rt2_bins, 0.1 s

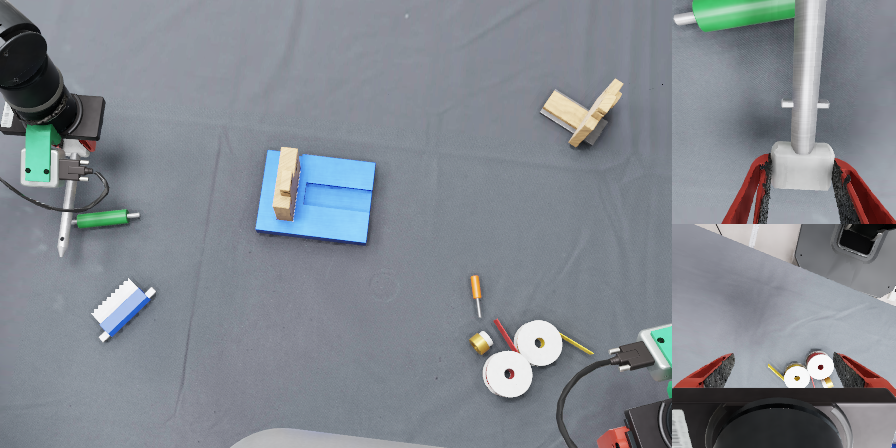R 194 -266 194, -11 1 -99, -32 95 4, 98. L 478 388 60, -8 4 -100, -3 100 4, 32. Camera 206 41 921, 22 2 -97, 9 -100 0

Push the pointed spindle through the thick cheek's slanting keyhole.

0 128 128 128 128 128 128 0 128 126 132 130 120 133 255
